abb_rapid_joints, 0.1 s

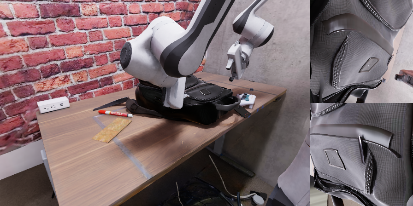R joints 24 2 -15 -146 68 125 -4, 411 -75 192, -7 75 -65, 5 -65 -76, 78. L joints -8 11 30 -139 -60 97 90, 409 250 199, -2 -89 -45, 30 -43 85, 64. Camera 36 715 377, 71 -58 -40, -63 -77 0
T_ROB_R: MoveAbsJ [23.9,2.1,-15.3,-145.7,68.0,124.9,-3.6], vmax, fine, tool0;
T_ROB_R: g_MoveTo 78.0;
T_ROB_L: MoveAbsJ [-7.6,10.9,30.1,-139.0,-59.8,96.9,90.0], vmax, fine, tool0;
T_ROB_L: g_MoveTo 63.6;

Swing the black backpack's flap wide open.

T_ROB_R: MoveAbsJ [23.6,6.2,-15.4,-142.8,71.4,121.9,-7.2], vmax, fine, tool0;
T_ROB_L: MoveAbsJ [-3.4,24.6,28.5,-130.8,-66.2,85.7,95.1], vmax, fine, tool0;
T_ROB_L: g_MoveTo 64.6;
